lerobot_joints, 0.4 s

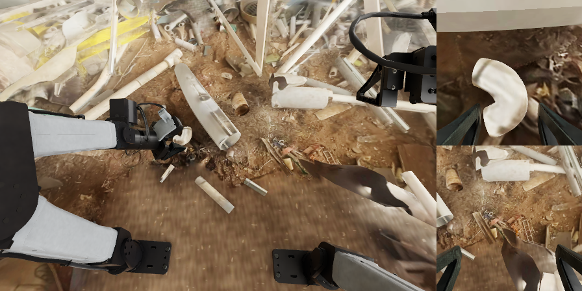R joints -13 77 99 -83 -7 -11, 278 -273 317, 49 1 -87, 0 -100 -2, 98. L joints 7 100 41 -8 40 56, 332 161 18, 37 -60 -70, -85 -53 0, 60. Camera 54 2 544, 45 4 -89, 5 -100 -1
{"right_j1.pos": -13.2, "right_j2.pos": 76.8, "right_j3.pos": 98.7, "right_j4.pos": -83.2, "right_j5.pos": -6.9, "right_j6.pos": -10.9, "right_grip.pos": 100, "left_j1.pos": 6.9, "left_j2.pos": 99.7, "left_j3.pos": 40.5, "left_j4.pos": -7.7, "left_j5.pos": 39.9, "left_j6.pos": 56.3, "left_grip.pos": 61}

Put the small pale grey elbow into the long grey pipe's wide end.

{"right_j1.pos": -13.2, "right_j2.pos": 76.8, "right_j3.pos": 98.7, "right_j4.pos": -83.2, "right_j5.pos": -6.9, "right_j6.pos": -10.9, "right_grip.pos": 100, "left_j1.pos": 6.9, "left_j2.pos": 99.7, "left_j3.pos": 40.6, "left_j4.pos": -7.5, "left_j5.pos": 38.9, "left_j6.pos": 55.7, "left_grip.pos": 61}
